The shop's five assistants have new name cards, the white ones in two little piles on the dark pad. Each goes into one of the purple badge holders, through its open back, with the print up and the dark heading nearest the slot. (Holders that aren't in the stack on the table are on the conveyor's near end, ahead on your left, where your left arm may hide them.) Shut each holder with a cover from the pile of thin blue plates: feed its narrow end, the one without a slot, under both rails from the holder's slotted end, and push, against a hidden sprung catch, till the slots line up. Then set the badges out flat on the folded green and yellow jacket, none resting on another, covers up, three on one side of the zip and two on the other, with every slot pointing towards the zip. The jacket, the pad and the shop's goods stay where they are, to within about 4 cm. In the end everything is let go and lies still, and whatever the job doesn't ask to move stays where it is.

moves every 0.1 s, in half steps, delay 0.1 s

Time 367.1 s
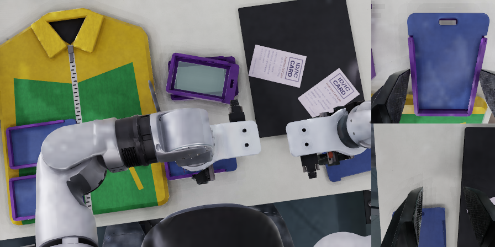C580 R544740282463593494484500599043e579661263 L503736279509600503518501402066e464680270

R411484560499522492516 L418490525e426428496
R417486559499522492516 L396496538e420426481
R430486553499522492509e453522544 L381500540
R436488556501522492510e448524539 L373504545500506498490
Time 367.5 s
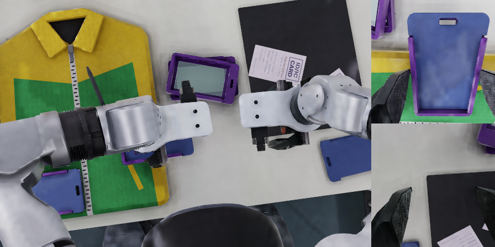C580 R529739290467594497494501600066e571664273 L485734285509600501519500402066e449668268

R427486562503522492506 L370502550500508500490
R417486571503524492509 L365500556502506500490
R412484579503526492507 L358498559
R426484568503522492506 L363496558
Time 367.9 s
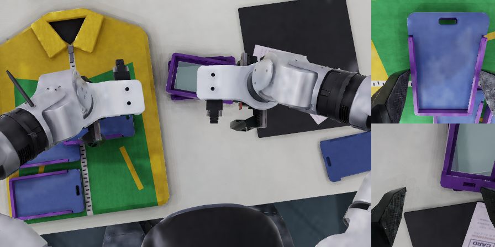C580 R515739300472596500505501600077e559668280 L463735292511599500517498401066e439663261

R448484557503520494500 L365496554
R475486537502514498500 L401498541
R487488522502508500500 L433502529506500503490
R494488513 L469500518
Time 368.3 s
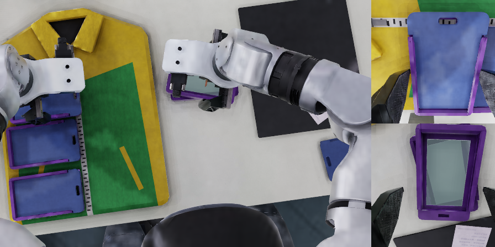C580 R507738307476597503514501599081e547670283 L444736300511599500515498401066e438666260

R491486509 L480496513
R489486509 L488492510
R489486509 L491494509
R491490505 L491494507
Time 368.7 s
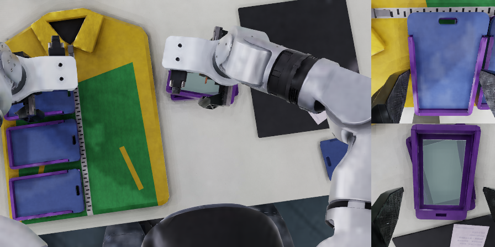C580 R507738308476597503515500599081e546670283 L442737301512599500514499401066e438667260

R494494501 L491494507
R496496501 L491494507
L493494505
L495494505
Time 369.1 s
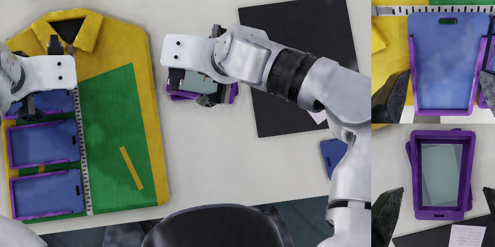C580 R506737308475597504515500599081e546670284 L441737301511599501515499401066e438667260

hold
hold
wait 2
R500508500502500502500 L496506501
R500514500501502504500 L496512501
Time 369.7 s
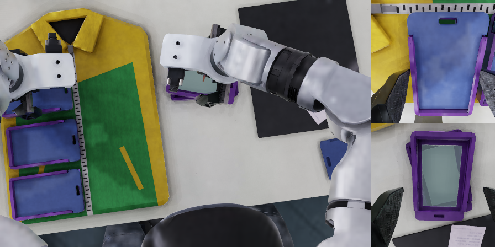C580 R506737308475597504515500599081e546670284 L441736302511599502515500401066e439667260

R498520500 L496516501
R502520500501504504500 L498516500
R502520500 L498514500
R502518500 L500514500
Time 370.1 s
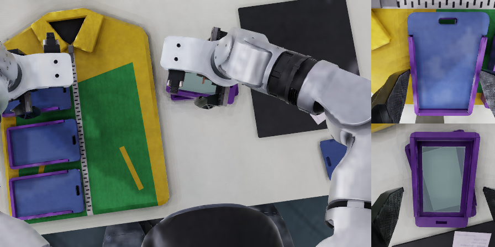C580 R505739308473596504516500599081e546671283 L440738302511599502516501401066e439669261

R504516503 L502514498
R502512500500498500471 L502510498
R502508498498498498471 L501506496
R505506497498500498483 L503506496
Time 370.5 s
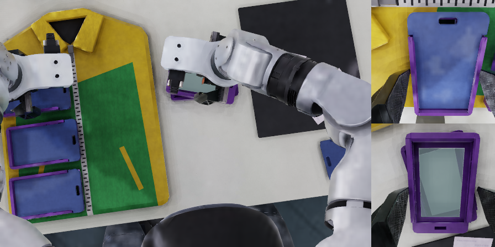C580 R505741308472596505517500599068e546673283 L440739302511599502516500401066e440670261

R505506497498500498486 L503506496
R507506495498500498486 L503506496
R507506495500500498486 L503504496
R507506495 L503504496498500500514
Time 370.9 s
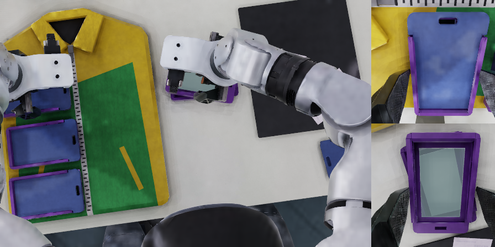C580 R505741309472596505517500599067e546673283 L440739302511599502516500401066e440670261

R507506495 L502504498498500500506
R505506497
R505506497
R505506497
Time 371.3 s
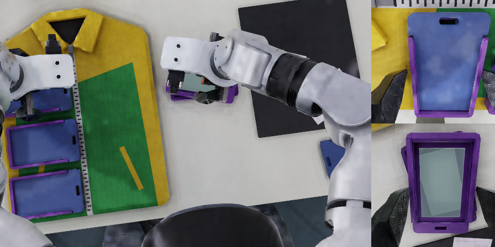C580 R505741308472596505516499599067e546673283 L440740302511599502515500401072e440670261

R505506497
R505506497
R505506497
R505506497
R505506497
R505506497
R505506497
R505506497
R505506497
R505506497
R505490497 L500478500
R505474497 L500456500
R507476467 L518462474501502494500
R500482441502496502490 L538480447501504490500
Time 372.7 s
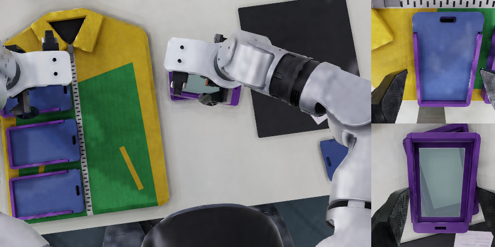C580 R507740307474597505517500599067e548672283 L440735302511599502515500401072e438667260

R497488393501492504490 L569490411501508480505
R499492363499492504490 L592488392502514474505
R500492357499492504490 L597486384502514472506
R496492366501490504490 L598486389502516472500
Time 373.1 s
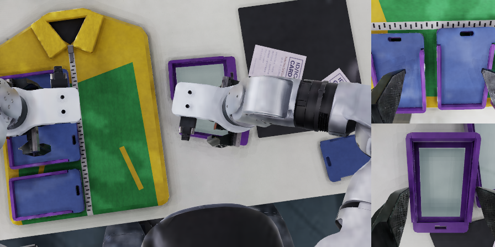C580 R510741288476597503515500599067e556675279 L448732286521598502512500401077e431660249

R493504418503494505490e516546472 L579490410501512478500
R493516463503496506490e507538479 L562494430501510482500
R490516499505498505490 L536496461499506490500
R489510509505498505490 L519498480499502494500
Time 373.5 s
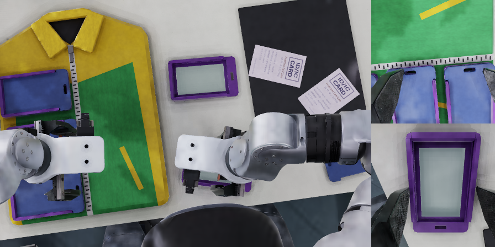C580 R511743273475597502512501599067e560682275 L460730272532595502506500400079e427657241

R490504503 L507500491
R494502501 L505500495
R494502499 L505500493
R494502499 L505502493
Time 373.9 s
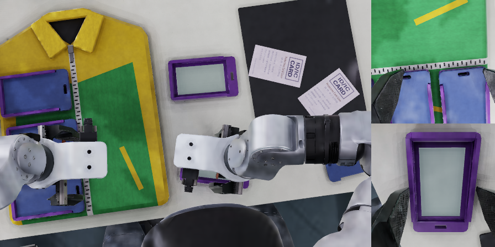C580 R510744274474597503512500599067e560683275 L461730271533594502505500400079e427656240

R494500499 L503500496
R494500497
R494500497
R494502497
R494502497
R494502497
R494500497500500502514
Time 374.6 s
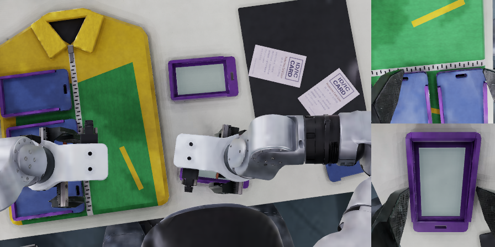C580 R510744274474597503512500599067e560683275 L461730270534594501506499400079e427656240

R494500497500500502514
R494500497500500502510
R494498499
R494498499
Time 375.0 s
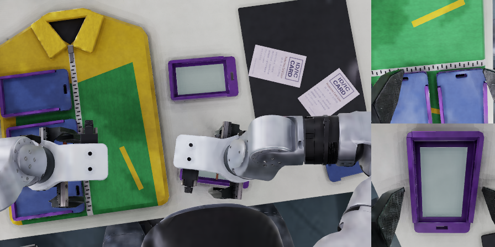C580 R510744274474597503512500599079e560683275 L461730270534594501506500400079e427656240

R496498499
hold
R500484502
R500470500
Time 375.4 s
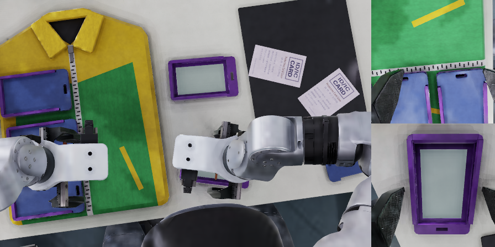C580 R510744274474596504512500599079e560683275 L461730270534594501506500400079e427656240

R513472520
R527482540500502500500
R551492580502506500500
R566494606502508500500
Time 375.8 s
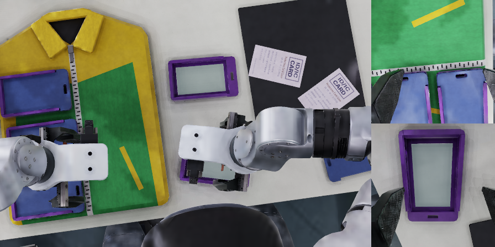C580 R513740278473596503513501599079e562678275 L461730270534594501506500400079e427656240

R578496624502508498493
R577496626502508498493
R578498622502508498494
R577496616503508496500
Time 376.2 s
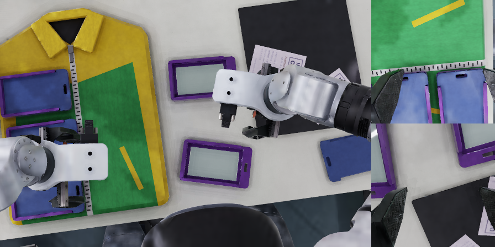C580 R525740298473596504519502598073e566671275 L461730270534594501506500400079e427656240

R563494596503506496500
R550492576505506497500
R532494545
R519494525
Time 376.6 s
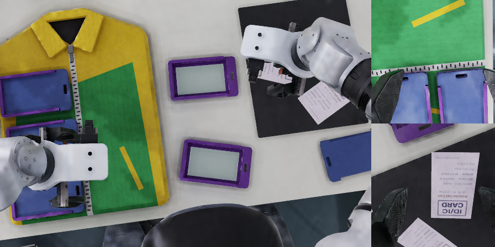C580 R534740312474597504522502598071e564671277 L461730270534594501506500400079e427656240

R508492513
R505494511
R505494511
R507494511
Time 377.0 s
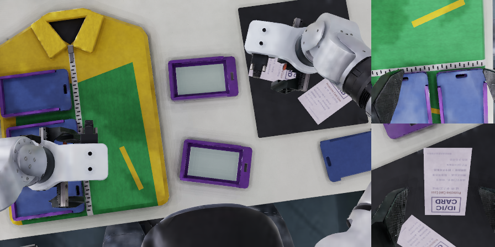C580 R535740313474597505522501597071e564671277 L461730270534594501506500400079e427656240

R503494508
R503496505
R503498505
hold
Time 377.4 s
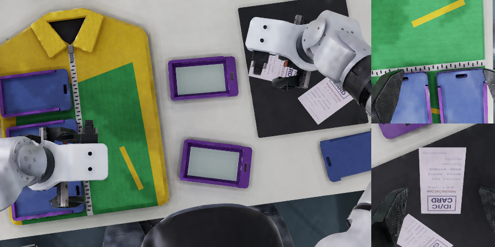C580 R536739314475597506523500597071e564670277 L461730270534594501506500400079e427656240

hold
hold
hold
R500510500
R502520500
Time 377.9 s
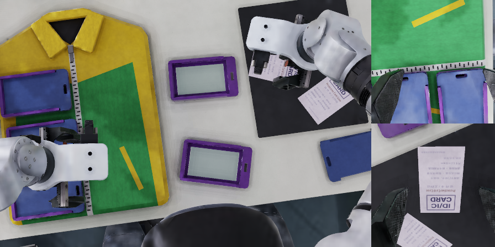C580 R536739314475597506523500597071e564671277 L461730270534594501506500400079e427656240

R500522500
R500522498
R502520498
R503518496500500502500
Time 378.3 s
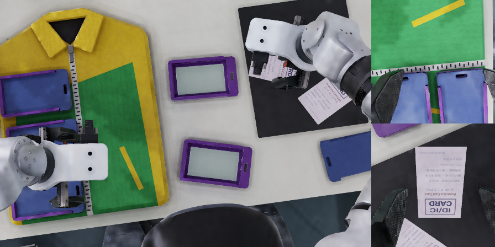C580 R536742315475597506523500597071e563672277 L461730270534594501506500400079e427656240

R501516496
R498516498
R500516498
R500516498
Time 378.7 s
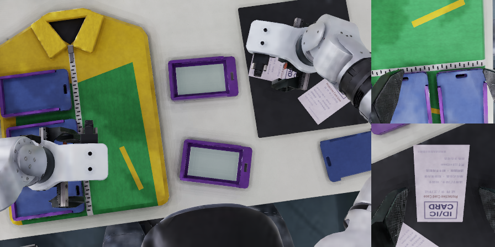C580 R536744315474596506523500597071e562674277 L461730270534594501506500400079e427656240

R501512496498500500470
R499508496500500500470
R501510494500500498483
R501510494498500498489
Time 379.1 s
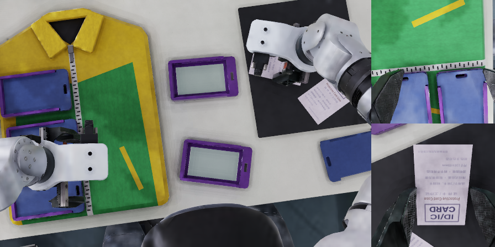C580 R536745315474596507523500597053e562674277 L461730270534594501506500400079e427656240

R501510494498500498489
R501510494498500500489
R501510494
R499508494
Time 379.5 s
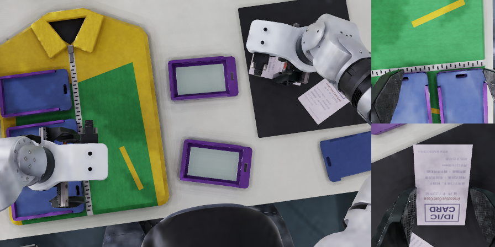C580 R536745315474596506523500597053e562674277 L461730270534594501506500400079e427656240

R499510494
R499510494
R499508494
R501508494
R501508494
R501508494
R501496494
R501484494
R491476481
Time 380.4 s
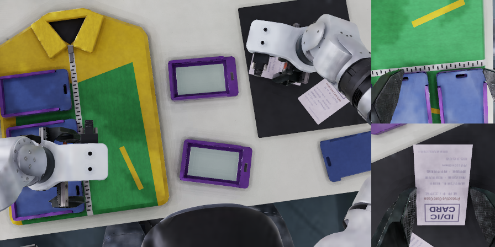C580 R536745315474596507522499597053e562674277 L461730270534594501506500400079e427656240

R482472471498498500490
R463480446498496502490
R451488433500494502490
R438492413500492502490
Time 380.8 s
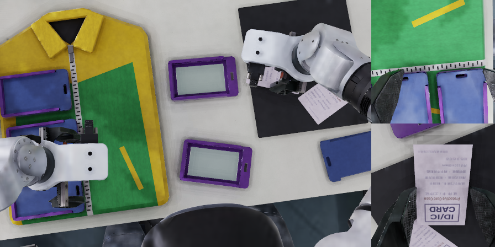C580 R533741309475597507521499598053e565671276 L461730270534594501506500400079e427656240

R430496395498492502490
R422496378496492501490
R415496369496490501490
R419496374496490501490
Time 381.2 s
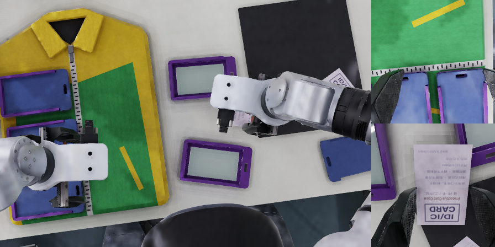C580 R521741292475597506517498599053e566674275 L461730270534594501506500400079e427656240

R431496387498490500490e459572490
R461500430498494500490e473550490
R482504467
R501504496
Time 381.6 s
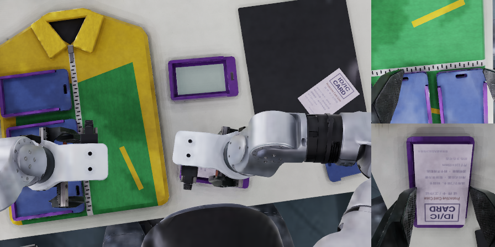C580 R510741275474597504512499599053e560683274 L461730270534594501506500400079e427656240

R499504492
R497502490
R497502490
R497500490
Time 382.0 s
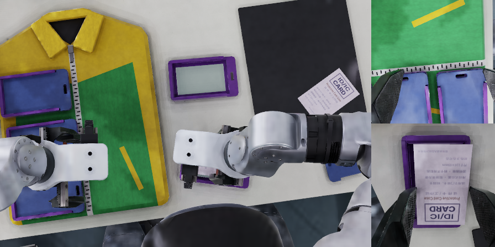C580 R510742276474597505512498599053e560684274 L461730270534594501506500400079e427656240

R497500490
R497500492
R497500494
R499500496
hold
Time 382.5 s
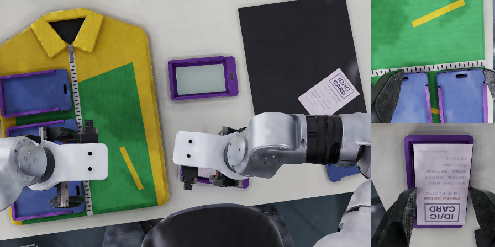C580 R510742275474597504512499599053e560684274 L461730270534594501506500400079e427656240

hold
hold
hold
R500500500500500500516
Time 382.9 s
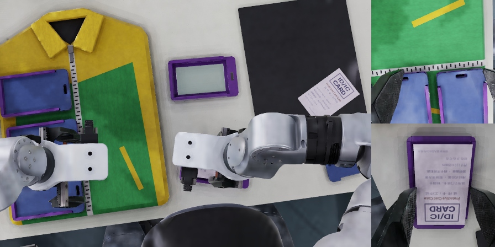C580 R510742275474596504511499599053e560684274 L461730270534594501506500400079e427656240

R500500500500500500516
R502500500500500500511
hold
hold
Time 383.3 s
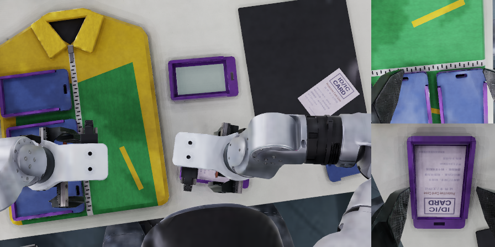C580 R510742275474596503511500599067e560684274 L461730270534594501506500400079e427656240

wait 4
R500490500
R500482500
R510484501500480500500
R522490503502460502500
